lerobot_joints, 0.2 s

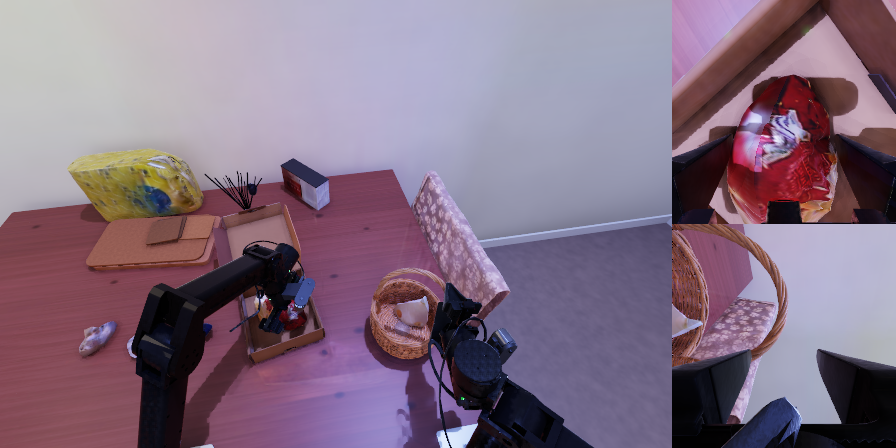R joints 42 29 28 -9 48 102, 243 -252 248, 99 -10 -11, 11 -7 99, 60. L joints -29 124 92 -57 8 86, 357 93 19, -2 -12 -99, -92 40 -3, 87. Camera -68 -28 801, 69 -3 -72, -7 -100 -3
{"right_j1.pos": 42.3, "right_j2.pos": 28.8, "right_j3.pos": 27.6, "right_j4.pos": -9.3, "right_j5.pos": 48.2, "right_j6.pos": 101.5, "right_grip.pos": 68, "left_j1.pos": -29.2, "left_j2.pos": 123.9, "left_j3.pos": 92.4, "left_j4.pos": -56.6, "left_j5.pos": 7.8, "left_j6.pos": 85.6, "left_grip.pos": 99}

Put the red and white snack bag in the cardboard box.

{"right_j1.pos": 42.3, "right_j2.pos": 28.8, "right_j3.pos": 27.6, "right_j4.pos": -9.3, "right_j5.pos": 48.2, "right_j6.pos": 101.5, "right_grip.pos": 69, "left_j1.pos": -29.1, "left_j2.pos": 123.7, "left_j3.pos": 92.6, "left_j4.pos": -57.1, "left_j5.pos": 7.8, "left_j6.pos": 85.7, "left_grip.pos": 100}
